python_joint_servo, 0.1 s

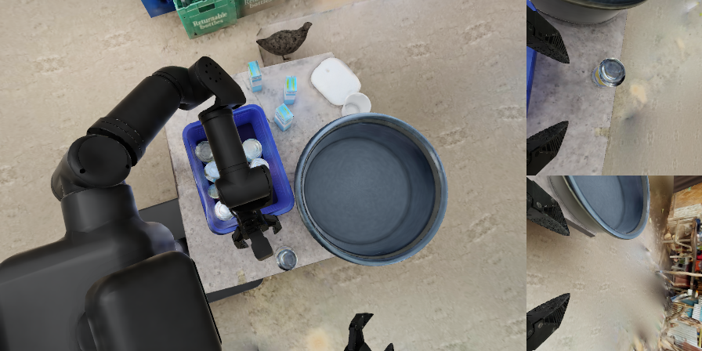R joints 7 -8 -19 -116 12 46 41, 482 -348 205, 78 19 -59, 25 -97 1, 95. L joints 130 137 85 -127 52 55 11, 210 -14 119, 6 -47 -88, -99 -13 0, 95. Camera 239 81 1113, 4 11 -99, 95 -30 1
right.servo_j([0.125, -0.136, -0.331, -2.018, 0.204, 0.811, 0.714])
right.gripper.move(0.095)
left.servo_j([2.265, 2.395, 1.488, -2.224, 0.914, 0.959, 0.199])
left.gripper.move(0.095)

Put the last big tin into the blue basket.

left.servo_j([2.365, 2.538, 1.639, -2.113, 1.117, 1.066, 0.436])
left.gripper.move(0.094)
